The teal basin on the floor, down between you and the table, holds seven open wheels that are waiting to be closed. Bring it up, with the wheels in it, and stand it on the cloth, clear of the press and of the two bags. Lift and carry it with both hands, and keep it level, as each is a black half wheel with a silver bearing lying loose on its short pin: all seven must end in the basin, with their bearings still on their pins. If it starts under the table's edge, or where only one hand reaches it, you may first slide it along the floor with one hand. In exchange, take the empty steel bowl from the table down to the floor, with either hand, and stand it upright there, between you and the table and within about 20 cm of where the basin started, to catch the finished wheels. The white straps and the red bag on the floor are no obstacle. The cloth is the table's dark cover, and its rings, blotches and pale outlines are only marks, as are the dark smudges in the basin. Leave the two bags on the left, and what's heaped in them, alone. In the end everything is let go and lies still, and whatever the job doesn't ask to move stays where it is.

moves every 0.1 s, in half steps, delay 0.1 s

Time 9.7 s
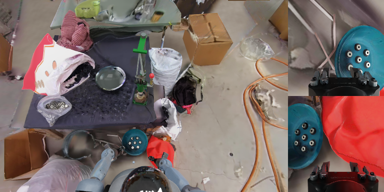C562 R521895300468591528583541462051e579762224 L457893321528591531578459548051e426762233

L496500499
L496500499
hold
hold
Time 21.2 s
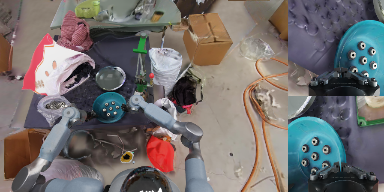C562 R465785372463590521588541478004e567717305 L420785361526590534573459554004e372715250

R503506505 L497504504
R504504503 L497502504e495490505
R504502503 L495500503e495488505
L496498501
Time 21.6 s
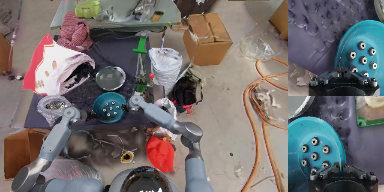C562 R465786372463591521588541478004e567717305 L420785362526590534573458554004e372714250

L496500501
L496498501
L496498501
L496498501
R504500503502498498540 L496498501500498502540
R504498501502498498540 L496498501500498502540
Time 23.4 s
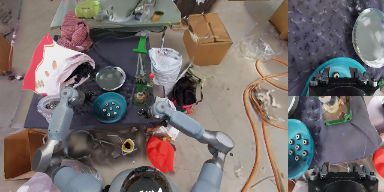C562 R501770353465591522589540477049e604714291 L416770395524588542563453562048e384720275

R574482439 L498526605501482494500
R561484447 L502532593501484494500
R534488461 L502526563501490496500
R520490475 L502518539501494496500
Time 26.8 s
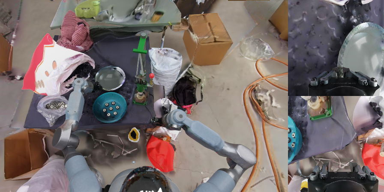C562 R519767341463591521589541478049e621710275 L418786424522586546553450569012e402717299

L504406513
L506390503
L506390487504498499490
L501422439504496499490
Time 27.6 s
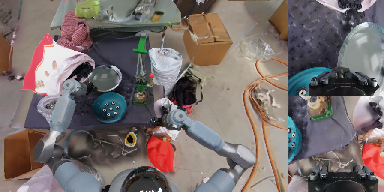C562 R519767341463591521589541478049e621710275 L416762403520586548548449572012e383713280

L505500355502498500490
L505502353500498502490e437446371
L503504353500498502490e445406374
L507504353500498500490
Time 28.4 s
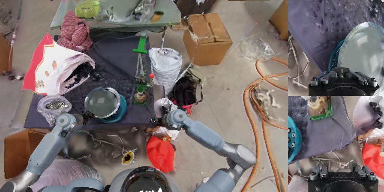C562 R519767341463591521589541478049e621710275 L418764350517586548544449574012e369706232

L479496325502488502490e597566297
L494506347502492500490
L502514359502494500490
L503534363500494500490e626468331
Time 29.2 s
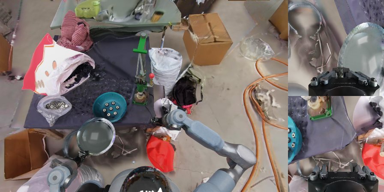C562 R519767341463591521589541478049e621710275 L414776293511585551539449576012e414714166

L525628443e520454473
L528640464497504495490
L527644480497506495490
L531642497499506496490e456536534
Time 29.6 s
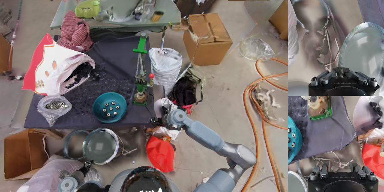C562 R519767341463591521589541478049e621710275 L417801284512585551540449576012e422710161

L532638501499506496490e441536541
L538638502496508497490
L543638509498506498490
L551630522500508498490e491578557
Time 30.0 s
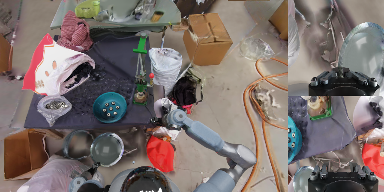C562 R519767341463591521589541478049e621710275 L423828285515586550543449574012e416719169

L556628527498508498490e494580562
L564622532498510498490
L569618539500510498490
L572614542500510498490
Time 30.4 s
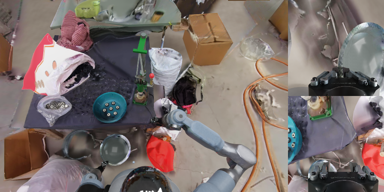C562 R519767341463591521589541478049e621710275 L435856291519586548549449571012e417737182

L574614542500510498490
L574612544500510498490
L574614542498510498490
L570614541498510498490
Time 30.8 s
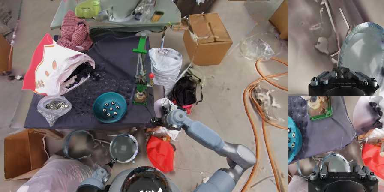C562 R519767341463591521589541478049e621710275 L447875298522585547553449568012e422750196

L568614541498508498490e533558610
L548602528498506500490e527544601
L530590515
L514570504
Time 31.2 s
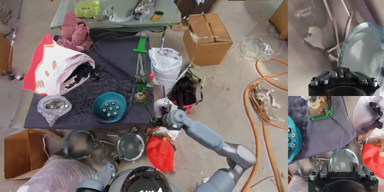C562 R519767341463591521589541478049e621710275 L458896305525585546556449565012e428760215

L506552499
L502532498
L504522499
L508514501e494502523
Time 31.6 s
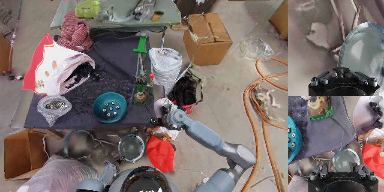C562 R519767341463591521589541478049e621710275 L459905305525586545557450565012e432763224

L508510503e491500521
L504504503
hold
hold
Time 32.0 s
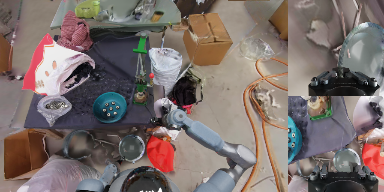C562 R519767341463591521589541478049e621710275 L460907305525586545557450565012e432763227

hold
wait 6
L500498500500500500538
L498498500500500500538
L495488493500502500532
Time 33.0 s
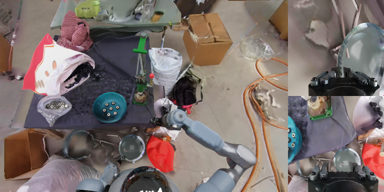C562 R519767341463591521589541478049e621710275 L460907306525586545556449565027e431763227

L492480485500500500513
L487452470
L484428459e438464419
L484412463e432454416
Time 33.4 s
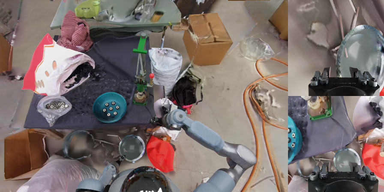C562 R519767341463591521589541478049e621710275 L458900303525586545556449565049e427761220

L491406468
L501428480
L498452488
L501478492
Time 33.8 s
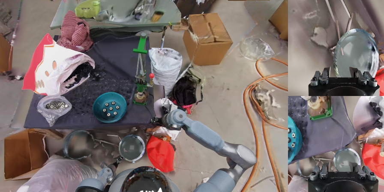C562 R519767341463591521589541478049e621710275 L455885298525585546556449565049e416753207

L501492494
L499500494
L499502496
L499502494
L499502496
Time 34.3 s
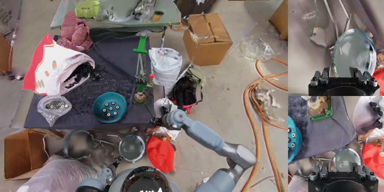C562 R519767341463591521589541478049e621710275 L455883298525585546556448565049e415752205

hold
hold
hold
hold
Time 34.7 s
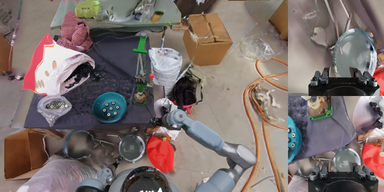C562 R519767341463591521589541478049e621710275 L455883297525585546556449565049e415752205

hold
hold
hold
hold
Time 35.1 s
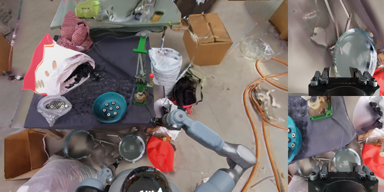C562 R519767341463591521589541478049e621710275 L455883297525585546556449565049e415752205

hold
hold
hold
hold
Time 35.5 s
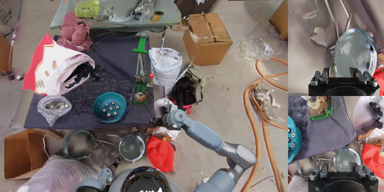C562 R519767341463591521589541478049e621710275 L455883297525585546556449565049e415752205

hold
hold
hold
hold
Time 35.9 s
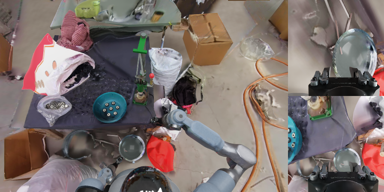C562 R519767341463591521589541478049e621710275 L455883297525585546556449565049e415752205

done
